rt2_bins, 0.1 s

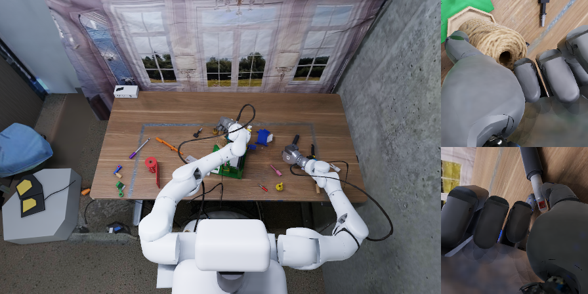R 603 -378 12, 78 -36 -51, -47 -88 -10, 11, tips -59 -151 230, -58 -168 230, -26 -135 139, -12 -144 129, 5 -151 122. L 647 7 94, -16 47 -87, 95 31 -1, 79, tips -79 124 218, -81 217 217, -32 147 125, -13 153 117, 9 153 118. Camera -107 31 1335, 48 0 -88, 1 -100 1

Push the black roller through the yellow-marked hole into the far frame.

0 128 129 132 128 128 128 255 128 128 128 128 128 128 128 128 128 128 128 128 128 128 128 129 126 132 128 129 128 34 128 128 128 128 128 128 128 128 128 128 128 128 128 128 128
